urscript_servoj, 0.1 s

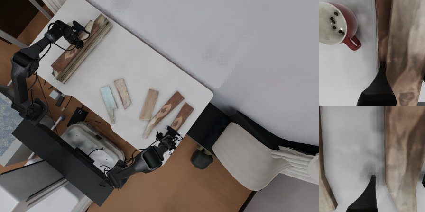R joints -23 134 -56 1 17 -23, 289 -422 15, -3 0 -100, 2 -100 0, 73. L joints 8 133 -103 2 63 8, 455 366 155, -1 1 -100, -4 -100 -1, 54. Camera 356 -325 1443, 7 5 -100, 59 -81 0
servoj([-0.3942, 2.3371, -0.9741, 0.0147, 0.2976, -0.3944]) # right
rq_move(67) # right
servoj([0.1460, 2.3207, -1.7902, 0.0379, 1.0920, 0.1395]) # left
rq_move(116) # left

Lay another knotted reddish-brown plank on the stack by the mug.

servoj([-0.3885, 2.3349, -0.9668, -0.0044, 0.2680, -0.3782]) # right
rq_move(68) # right
servoj([0.1467, 2.3243, -1.7791, 0.0371, 1.0772, 0.1306]) # left
rq_move(219) # left
